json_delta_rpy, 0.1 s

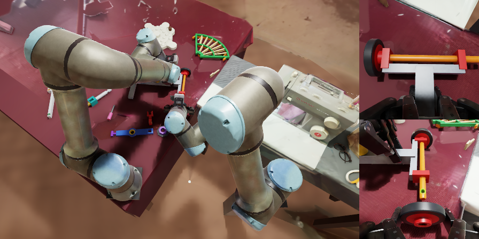R 376 69 34, 69 -5 -72, -7 -100 0, 64. L 524 117 40, -4 -34 -94, -100 8 2, 29. Camera -198 44 975, 47 3 -88, 3 -100 -1

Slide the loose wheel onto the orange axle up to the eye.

{"right": {"position": {"x": 1.1, "y": 0.0, "z": -0.6}, "grip": 0.28}, "left": {"grip": 0.00}}
